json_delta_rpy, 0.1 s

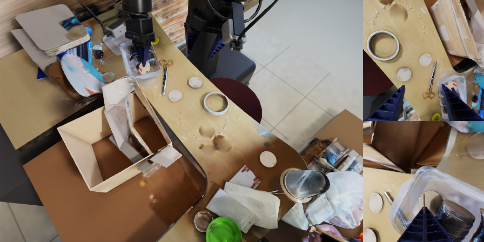R 424 128 49, 39 36 -85, 11 -93 -34, 2. L 353 321 187, 34 -3 -94, 80 -51 31, 59. Camera 648 578 571, -30 -33 -89, -75 67 0

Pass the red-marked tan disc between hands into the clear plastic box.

{"right": {"position": {"x": 0.8, "y": -0.7, "z": -0.2}, "rotation": {"roll": -0.2, "pitch": -0.1, "yaw": -0.1}, "grip": 0.00}}
